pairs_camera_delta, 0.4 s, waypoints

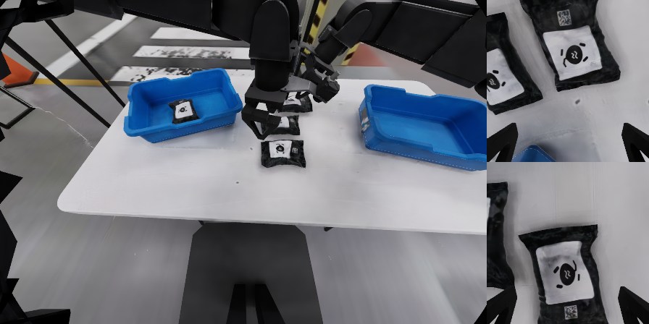R 174 -239 434, -39 44 81, 8 -86 50, 84. L 54 -94 314, 7 51 86, -35 82 -46, 87. Base. Camera 331, 0 -50 -87

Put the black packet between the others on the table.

R: position x=+15 y=-22 z=-57 rotation rx=-0.3 ry=+8.7 rz=+11.1 grip=+1 | L: position x=-127 y=-62 z=+28 rotation rx=+1.5 ry=+9.8 rz=+23.1 grip=+1 | base forward=+0 left=+0 turn_left=+0.0
